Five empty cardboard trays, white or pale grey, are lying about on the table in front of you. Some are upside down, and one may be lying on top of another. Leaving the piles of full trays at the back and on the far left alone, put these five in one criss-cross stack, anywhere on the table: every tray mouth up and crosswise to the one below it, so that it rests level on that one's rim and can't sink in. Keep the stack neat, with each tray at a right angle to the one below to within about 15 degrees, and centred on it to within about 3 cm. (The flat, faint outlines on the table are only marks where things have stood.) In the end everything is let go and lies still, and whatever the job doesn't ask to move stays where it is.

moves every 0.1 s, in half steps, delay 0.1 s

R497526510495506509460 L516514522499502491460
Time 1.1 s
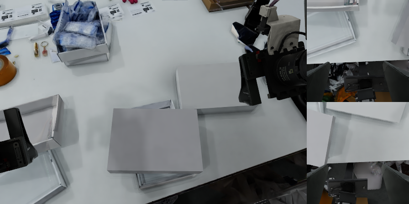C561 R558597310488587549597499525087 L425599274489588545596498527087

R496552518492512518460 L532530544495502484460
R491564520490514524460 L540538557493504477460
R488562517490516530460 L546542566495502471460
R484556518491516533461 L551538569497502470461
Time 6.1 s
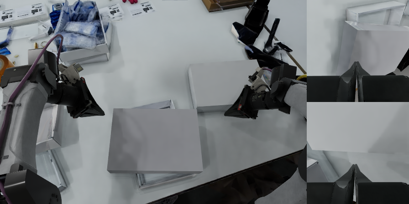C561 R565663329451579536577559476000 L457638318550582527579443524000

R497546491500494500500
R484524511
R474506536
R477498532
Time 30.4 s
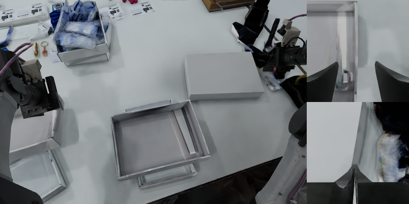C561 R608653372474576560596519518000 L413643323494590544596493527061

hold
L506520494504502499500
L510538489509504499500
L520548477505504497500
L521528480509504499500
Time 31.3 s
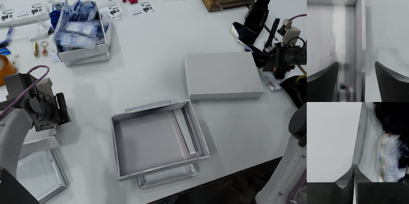C561 R608653372474576560596519519000 L414661320494590544596493527052

L515468505509504499460
L515466505509504499478
L515466505509504499490
L519472500506500494494
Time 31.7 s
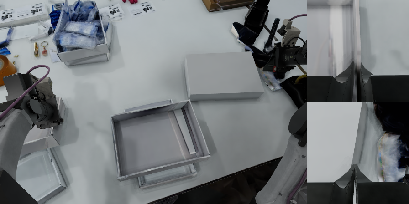C561 R608653372474576560596519519000 L414660320493589545597495525007

L518476502504500493494
L516482501504500495494
L506470500499500497495
L497458495492498498495
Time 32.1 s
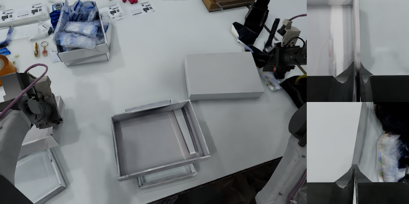C561 R608653372474576560596519519000 L415657319494589546596492526006

L492412506
L489374520505498504494
L481400532512500508495
L479444531511502510495
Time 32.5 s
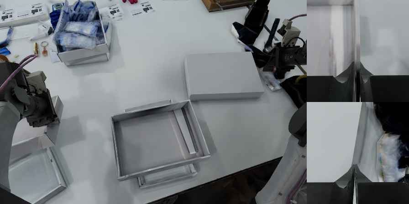C561 R608653372474576560596519519000 L417645316498591540595490528006

L484482516506502508495
L485488514503502509495
L484488516503502509495
L484488516503502509495
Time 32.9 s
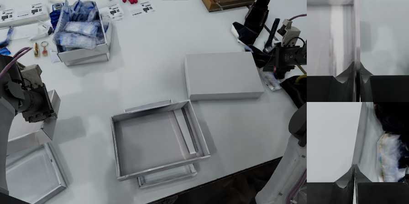C561 R608653372474576560596519519000 L417642318498591542595489528006

L483492513503502509495
L487502506500502506495
L491508503
L492508504
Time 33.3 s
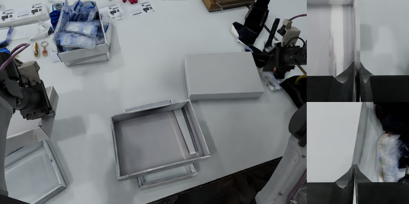C561 R608653372474576560596519519000 L416639319496589544596490527006

L494508504
L495506503
hold
hold
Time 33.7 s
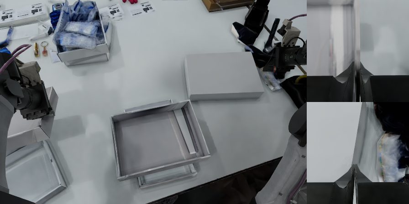C561 R608653372474576560596519519000 L415640319495590543596492527006

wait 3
L527490488503510499495
L553482473505522497495
L568478459506528496495
L584464450508532494495
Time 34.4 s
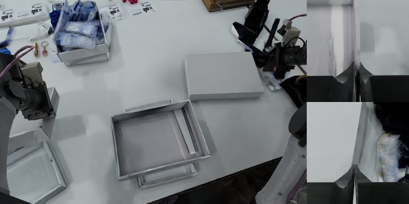C561 R608653372474576560596519519000 L417641318496590544597493523006

L588454451513536494495
L593456448513538494495
L569470462508528494495
L570476460509528492495
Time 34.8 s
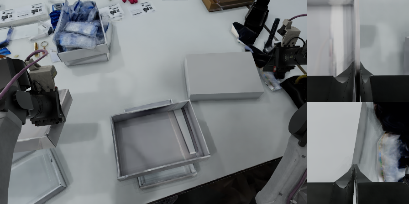C561 R608653372474576560596519519000 L429635312504588548599492507006

L577478452507530492495
L590474443507536492495
L571474458507528492495
L570476454507530492495
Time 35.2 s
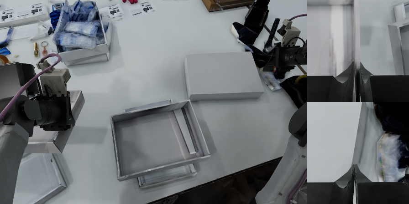C561 R608653372474576560596519519000 L438632308511586550599491493006

L577482445503532490495
L591480435503536490495
L573482450505528491495
L569480449505528491495
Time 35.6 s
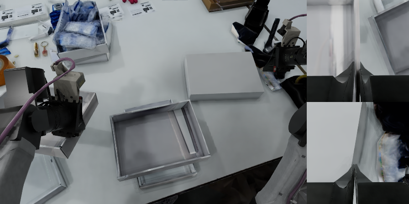C561 R608653372474576560596519519000 L448628303520584551597491478006

L576484443503530490495
L588482436503536490495
L568486447501528490495
L566484446503528490495
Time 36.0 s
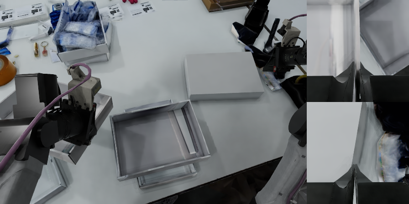C561 R608653372474576560596519519000 L458624298528581551593491464006

L572488441501530490495
L588484432501536490495
L566488446501528490495
L564488445502528492495
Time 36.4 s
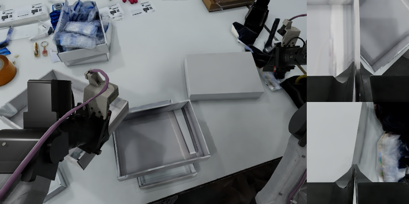C561 R608653372474576560596519519000 L468620292536579549587491451006

L568490440501530492495
L581486432501536492495
L560490444501526492495
L560490444501526492495
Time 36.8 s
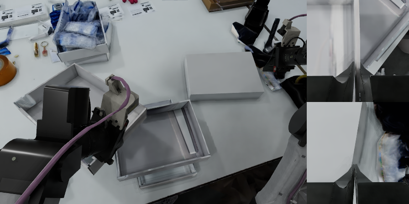C561 R608653372474576560596519519000 L478617287544577546579492439006

L564490439501528492495
L577486433501534492495
L555492442498526493495
L555494442498526493495
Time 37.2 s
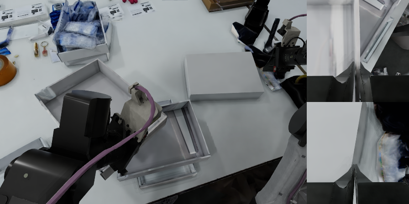C561 R608653372474576560596519519000 L489614281551575542569493428006

L564492441500530494495
L577488433502534492495
L551490447502524492495
L542512455502524492495
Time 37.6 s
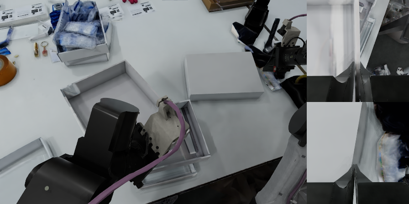C561 R608653372474576560596519519000 L499613275558574534557494418006

L547536454504528493495
L554554444502534494495
L538574449499538496495
L518582459500538494495
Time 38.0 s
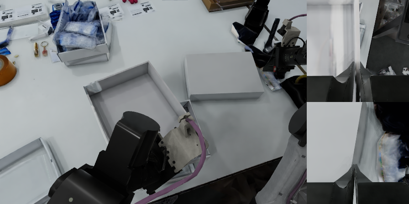C561 R608653372474576560596519519000 L507618271563571531546497411006

L507586465502538494495
L506562464500532494495
L501548471500524494495
L501542477500518494495
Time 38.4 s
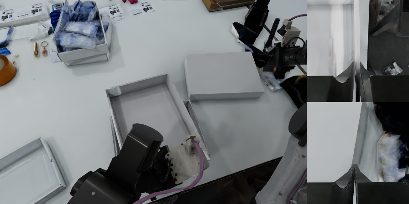C561 R608653372474576560596519519000 L509630269567571522532499405006

L497546476497516495495
L495544475496514494495
L497538478496512494495
L497534478496510494495
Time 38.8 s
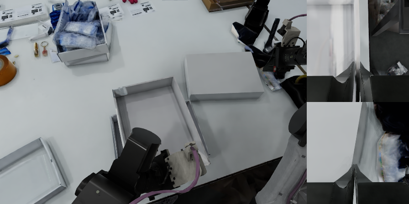C561 R608653372474576560596519519000 L509635269569570520527501404006

L499532477493508496495
L497532476493508496495
L497532478493508496495
L497534478493508496495
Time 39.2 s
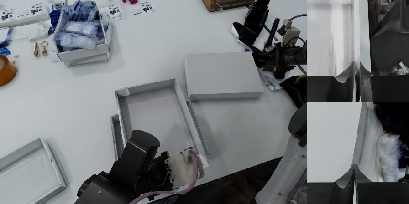C561 R608653372474576560596519519000 L509638269570569519525502403006

L497528478490508497495
L497524478490506497495
L497520478490506497495
L497516476490504497495
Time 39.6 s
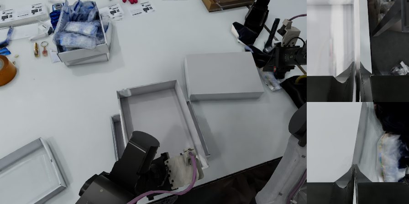C561 R608653372474576560596519519000 L509640269570569518523502403006

L497516478490504497495
L497516478490504497495
L498512480493504496495
L498506487497504497495
